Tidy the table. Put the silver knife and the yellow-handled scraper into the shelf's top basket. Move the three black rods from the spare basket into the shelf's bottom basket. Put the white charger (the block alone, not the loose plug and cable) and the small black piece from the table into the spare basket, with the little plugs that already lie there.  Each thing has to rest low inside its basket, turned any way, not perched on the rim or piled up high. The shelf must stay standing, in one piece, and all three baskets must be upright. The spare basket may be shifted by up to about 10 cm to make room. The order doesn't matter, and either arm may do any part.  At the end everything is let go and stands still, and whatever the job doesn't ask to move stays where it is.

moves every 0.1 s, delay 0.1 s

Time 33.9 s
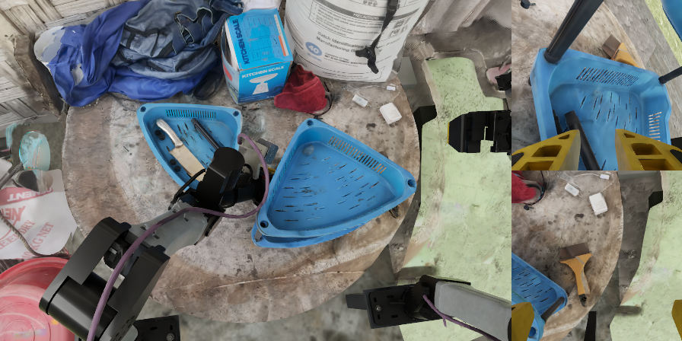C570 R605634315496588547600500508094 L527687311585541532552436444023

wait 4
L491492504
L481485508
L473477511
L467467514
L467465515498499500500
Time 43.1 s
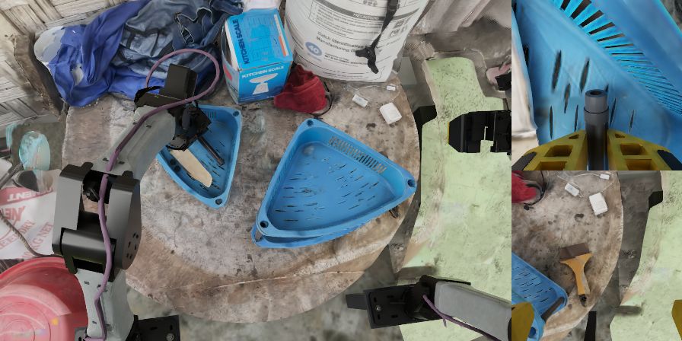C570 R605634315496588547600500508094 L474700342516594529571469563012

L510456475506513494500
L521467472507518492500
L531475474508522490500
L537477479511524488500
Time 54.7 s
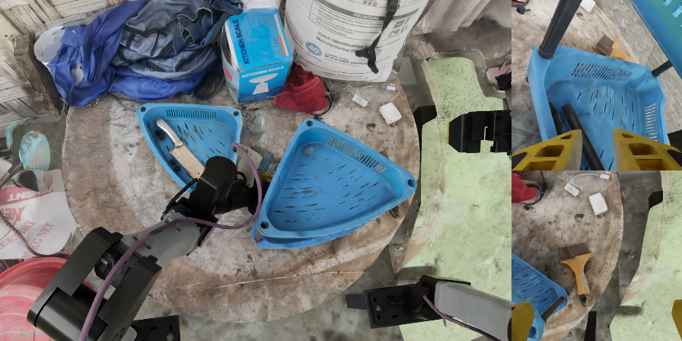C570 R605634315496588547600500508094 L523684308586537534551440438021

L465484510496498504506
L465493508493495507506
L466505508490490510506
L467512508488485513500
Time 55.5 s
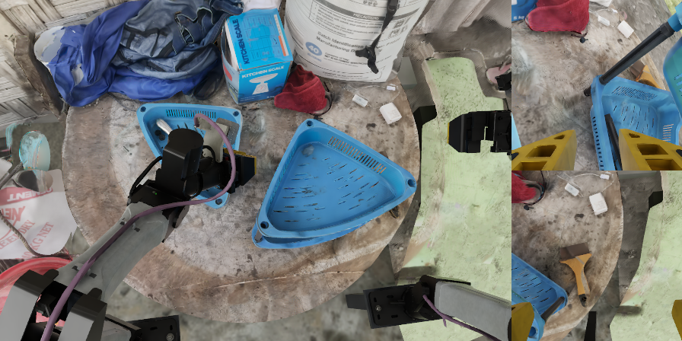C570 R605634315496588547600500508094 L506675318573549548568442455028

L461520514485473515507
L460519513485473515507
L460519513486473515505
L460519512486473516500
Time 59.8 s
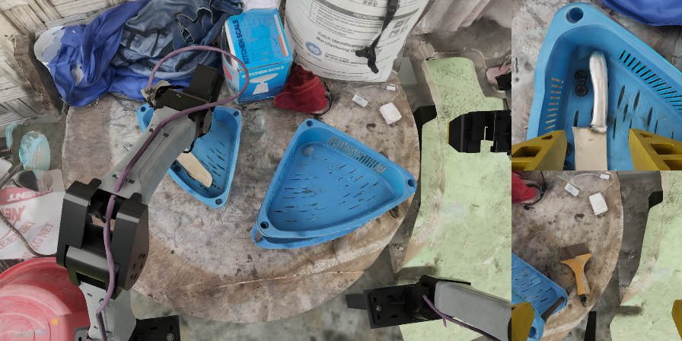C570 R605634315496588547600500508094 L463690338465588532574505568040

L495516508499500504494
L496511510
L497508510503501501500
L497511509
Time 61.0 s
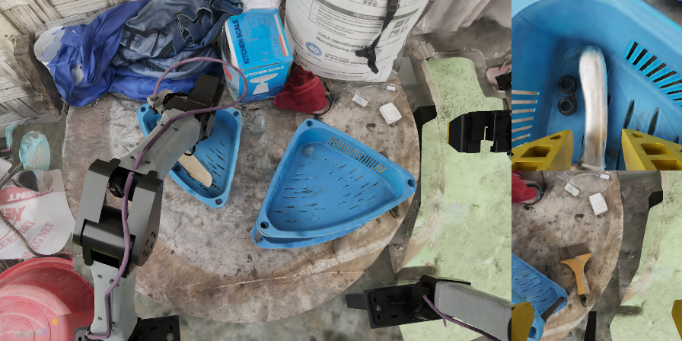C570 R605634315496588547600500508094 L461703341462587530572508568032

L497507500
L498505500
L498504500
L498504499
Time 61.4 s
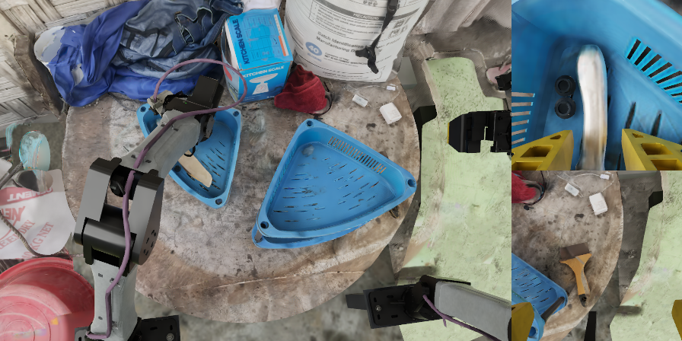C570 R605634315496588547600500508094 L461704342462587530573508568032

L498504499
L498503499
L499502499
hold
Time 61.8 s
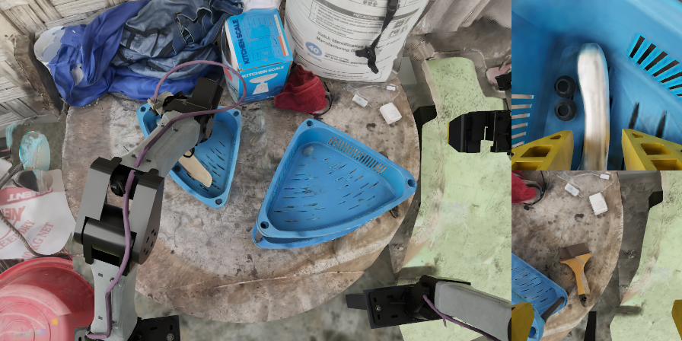C570 R605634315496588547600500508094 L461705341461587530573509567032

hold
hold
L500500499500499500467
L500500499500499500467
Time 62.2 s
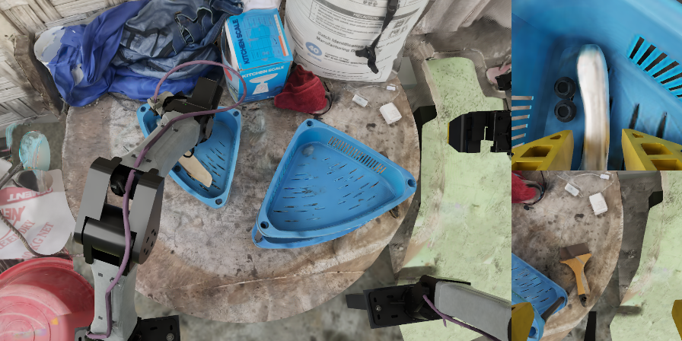C570 R605634315496588547600500508094 L460705341461587530573510567021

L501500500500500500479
L501500500500500500479
L501500500499500500479
L504487497
L508474494
L513461492500501499490
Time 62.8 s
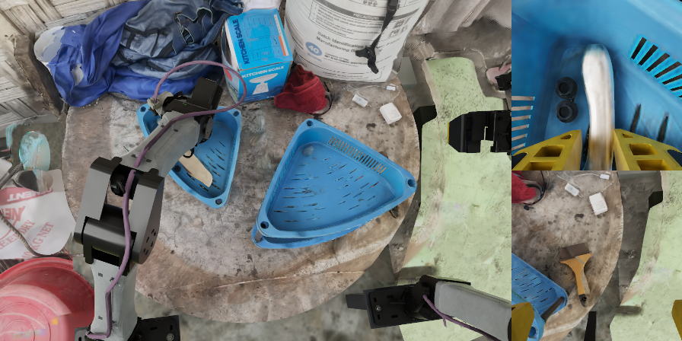C570 R605634315496588547600500508094 L460705341461587529573510567021

L517449492502502499490
L525440493505506498490
L529434494507509497490
L531434493507513497490
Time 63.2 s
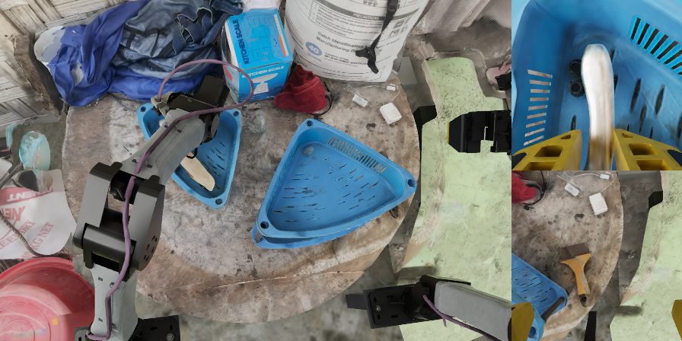C570 R605634315496588547600500508094 L464699337460588527575514564021

L531438492506515497490
L532443490505517497490
L534444490505519497490
L535444490505520497490
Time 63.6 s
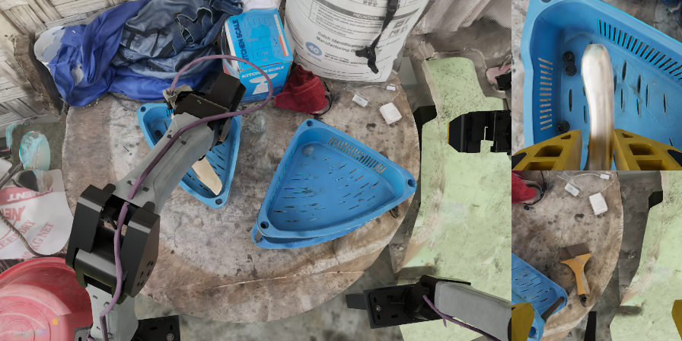C570 R605634315496588547600500508094 L473685334466587535584512552021

L535443490505520496490
L535442490506520496490
L534442489505520496490
L534442488505520496490
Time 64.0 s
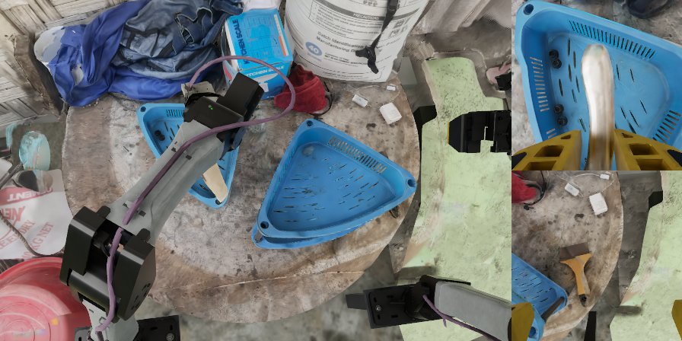C570 R605634315496588547600500508094 L481676331472587541592512538021

L535442488505520496490
L534443486505520496490
L534443485505520496490
L534445483505521495490
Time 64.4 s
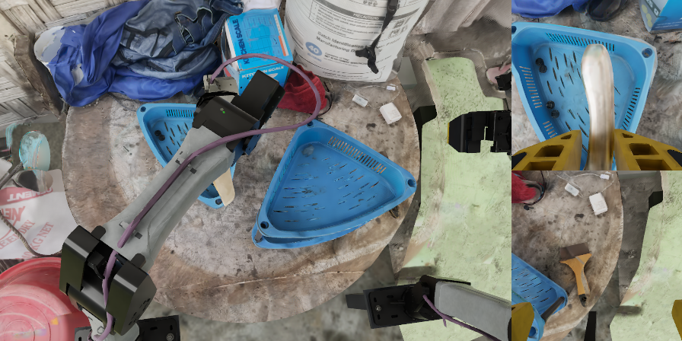C570 R605634315496588547600500508094 L490665328480586546597511521021

L535445482505522495490
L537448480504523495490
L539449480504524495490
L541454479504526496490
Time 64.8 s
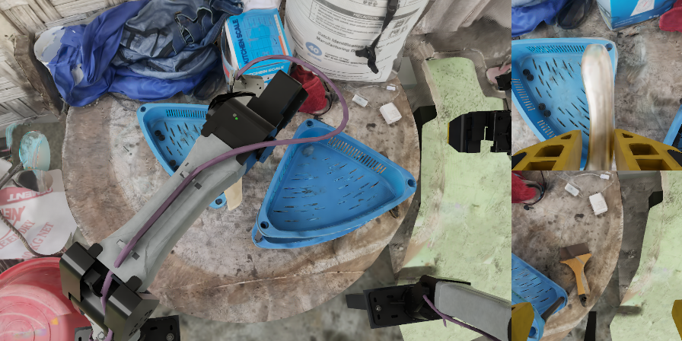C570 R605634315496588547600500508094 L501655324490586550599511501021

L542460478503527496490
L544468477502528497490
L546472477502528497490
L548479477501529497490
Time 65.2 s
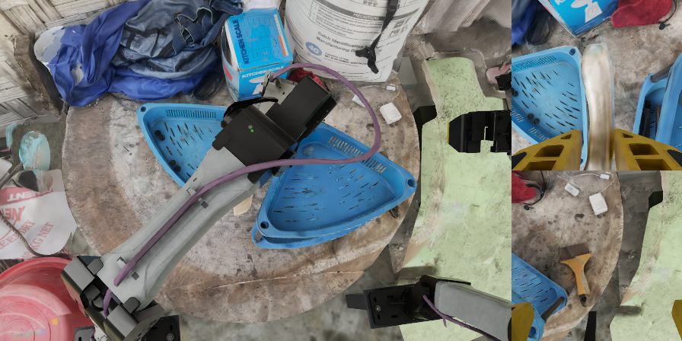C570 R605634315496588547600500508094 L512647318503586551597510477021

L549486478500529497490
L549492479500530498490
L550494479500530498490
L551492478501530497490
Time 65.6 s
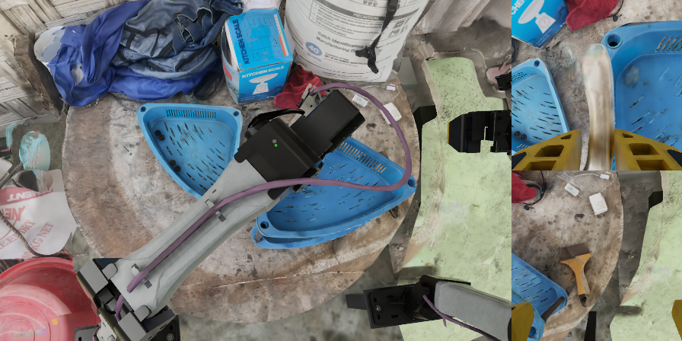C570 R605634315496588547600500508094 L525647312514587547587511452021

L553491479501530495490
L539488485502522494490
L537486486502520494490
L536485488502519494490
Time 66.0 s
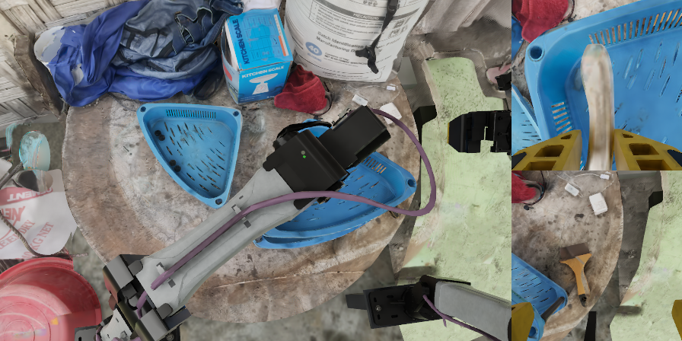C570 R605634315496588547600500508094 L536650307522589540573512433021

L538485487502519493490
L530487488501516494490
L524488487501514495490
L523485490501512494490
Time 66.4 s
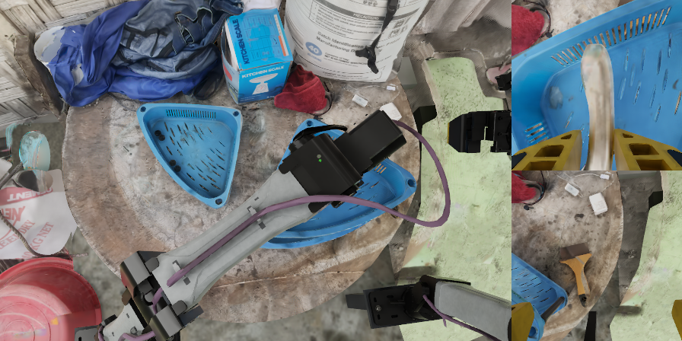C570 R605634315496588547600500508094 L543651304528589536563511423021

L523485489501512494490
L522485489501511494490
L520486489501510494490
L519486489501510494490
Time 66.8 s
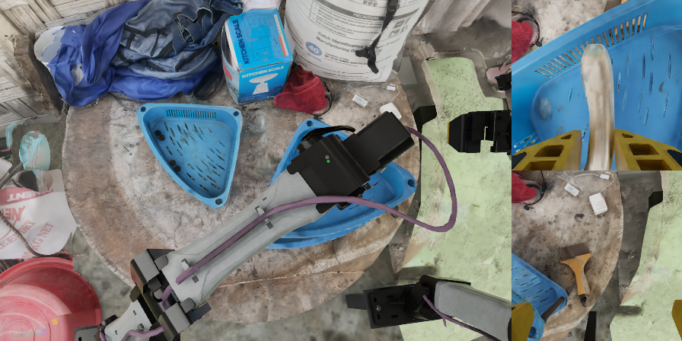C570 R605634315496588547600500508094 L547651303530589533557511418021

L520486490501510494490
L520485491501509494490
L517485492501508494490
L514485492501506494490
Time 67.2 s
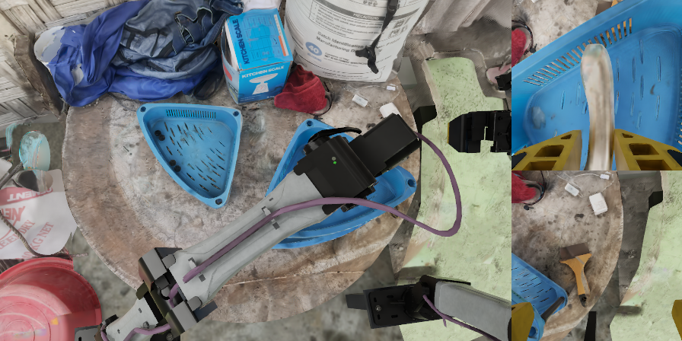C570 R605634315496588547600500508094 L549652302532589532552511416021

L511485492501505494490
L511484493501504494490
L511484493501504493490
L511484494501504493490
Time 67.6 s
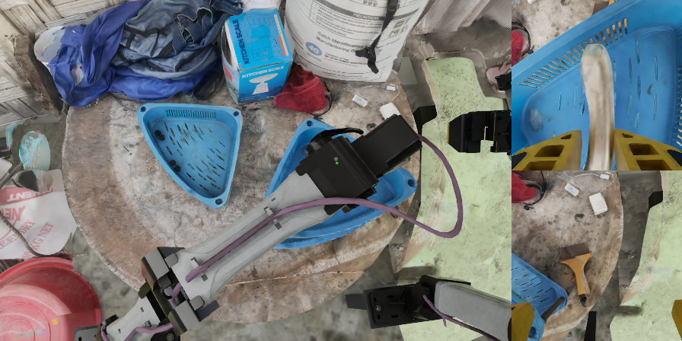C570 R605634315496588547600500508094 L550652302532590531551511415021

L510485495501503494490
L508485498502502494490
L505488500502501495490
L502495500
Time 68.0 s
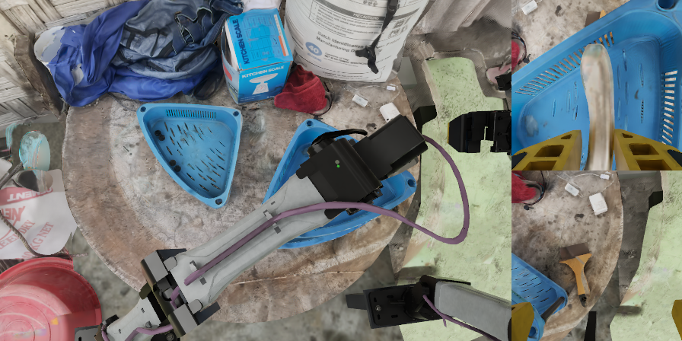C570 R605634315496588547600500508094 L552649300536588530549509413021

L499497500
L498497500
L497497500
L497494500
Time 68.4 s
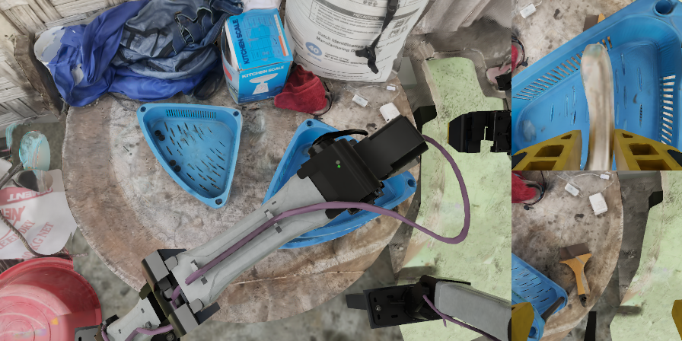C570 R605634315496588547600500508094 L553649300537588530549509413021

L498495500
L498497500
hold
L499502501
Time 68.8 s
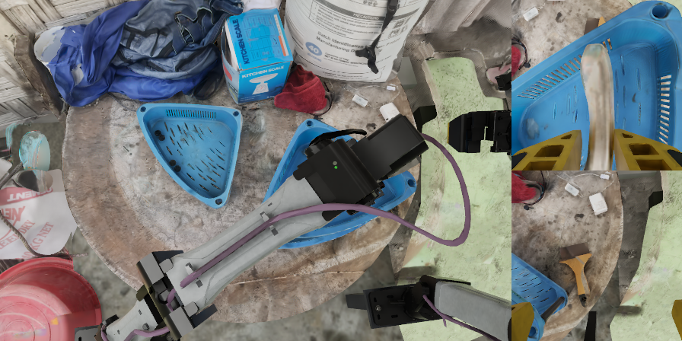C570 R605634315496588547600500508094 L553648300538587531549509413021

L500502501
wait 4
L501513500
L502525500
L503534499
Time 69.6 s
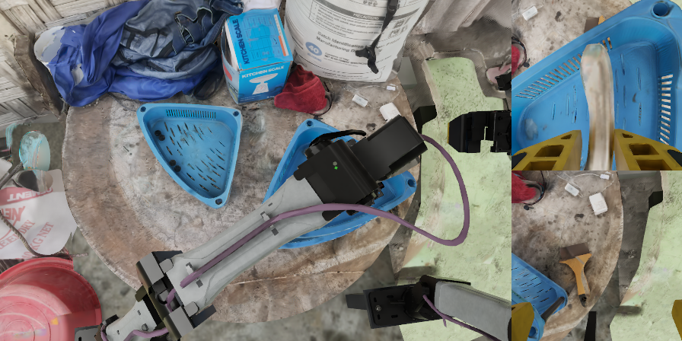C570 R605634315496588547600500508094 L552652300537588529548509413021

L506528501
L510515502503500496490
L510507502503500495490
L509504501503500495490
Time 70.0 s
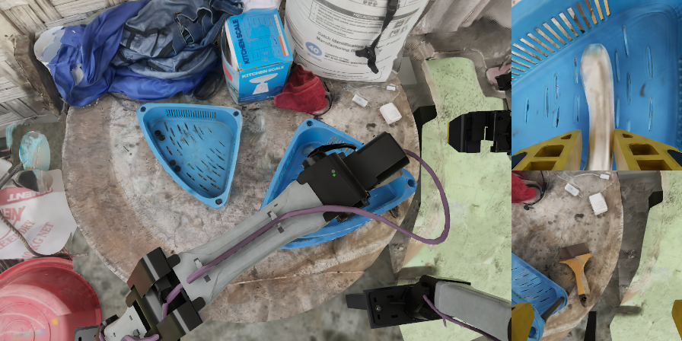C570 R605634315496588547600500508094 L552663299534590528548509413021

L507505500502500496490
L505505499502500497490
L505504499
L504503498
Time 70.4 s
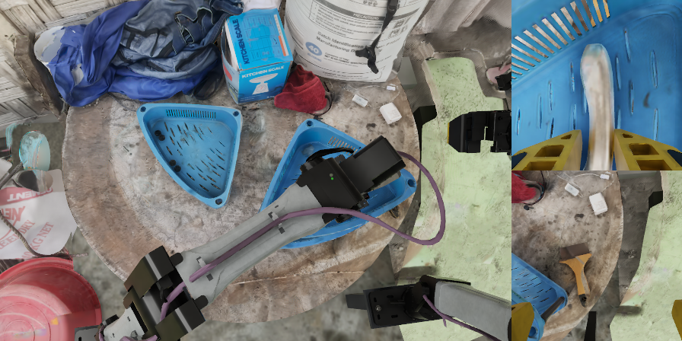C570 R605634315496588547600500508094 L553666300536589529548509413021

L504502498
L503502498
L503502498
L502501498
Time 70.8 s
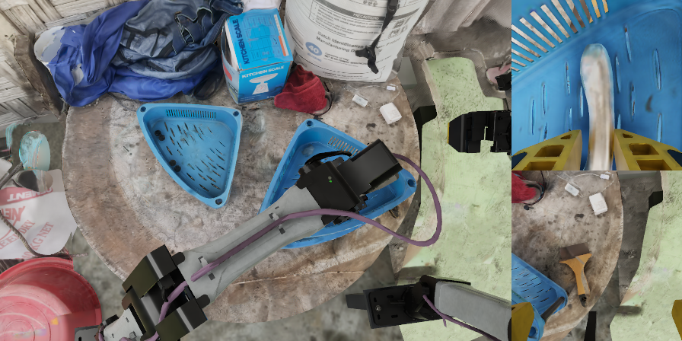C570 R605634315496588547600500508094 L553668300537588530548509413021

L502500497
L501500497
L501500497
L501500497
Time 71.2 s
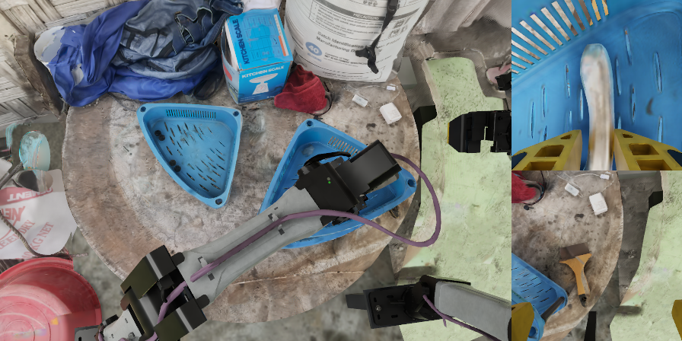C570 R605634315496588547600500508094 L554668300538588530548509413021

L500500497
L500500497
L500500497
L500500498
hold
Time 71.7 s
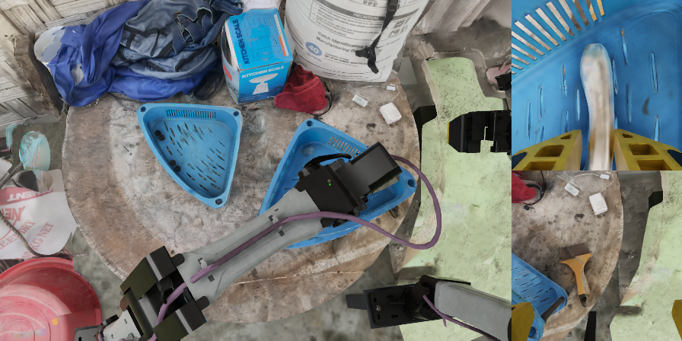C570 R605634315496588547600500508094 L554668300538587530548509413021

hold
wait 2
L499500500500500500514
L499500500500500500513
L499500500500500500512
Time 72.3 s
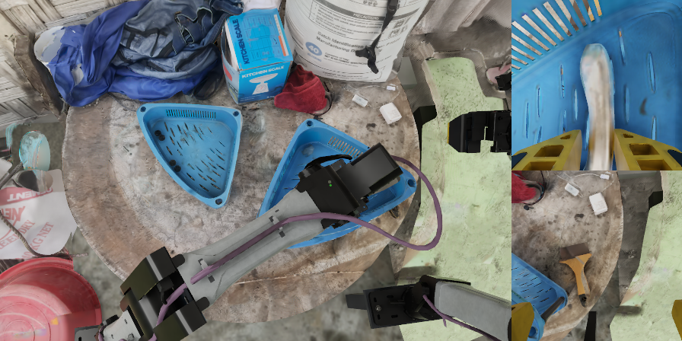C570 R605634315496588547600500508094 L554668299538587530548509413027

hold
L499503501
L499504501
L500504501
L500504501
L500503501
L500503501
L500503500
L500503500
L500503500
L500502500
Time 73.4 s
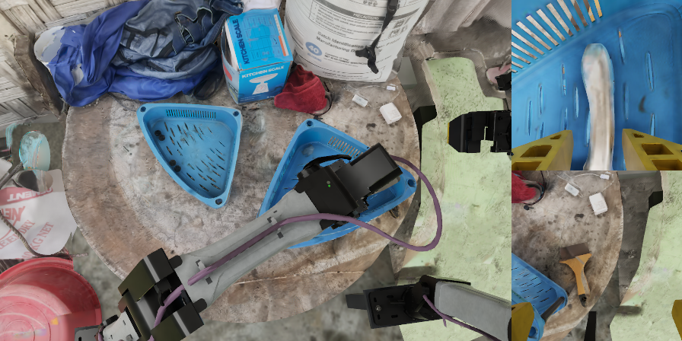C570 R605634315496588547600500508094 L554668299538587530548509413033

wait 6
R496507510497499500500 L500488500
R491515520494498501500 L500474500
R487522530491497501500 L500460500
R486524534491497502500 L499454499
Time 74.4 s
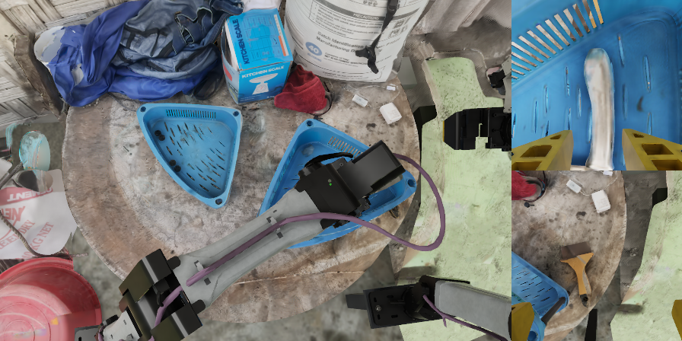C570 R604637318495591542599501510094 L554663300540586531548509413033

R487523532491497502500 L487462496497498504500
R487523529491497502500 L476472494496496506500
R486527525490496502500 L462487492494493507500
R484531521488496503500 L453495493494489506500
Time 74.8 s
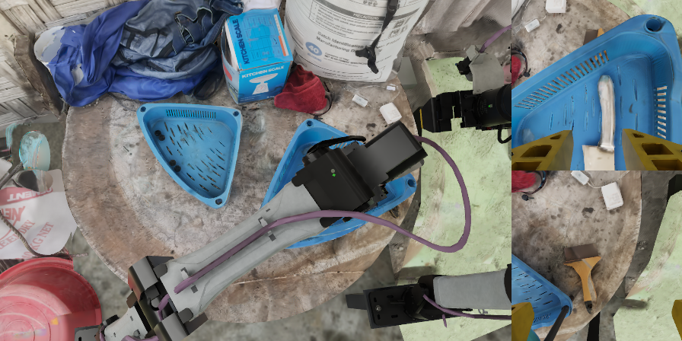C570 R600646328492595530599504513094 L554648300542585533549509413033

R484535514485495503500 L445494496495486504500
R484536509484494504500 L443484498498485501500
R486538498483494504500 L446479499501485498500
R487539490482493504500 L449481499501485498500
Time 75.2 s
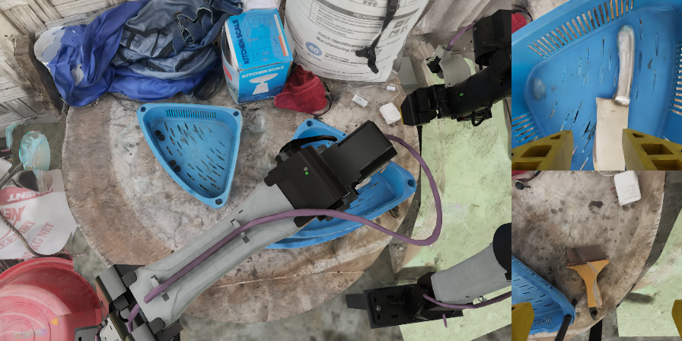C570 R596660334489598514598509517094 L537648298533589532559507420033

R488538482482493504491 L451485500501485498500
R489542474480492504491 L453487502501485498500
R492541467480493504484 L452489502501484498500
R493539464481493504489 L453487502501484497500
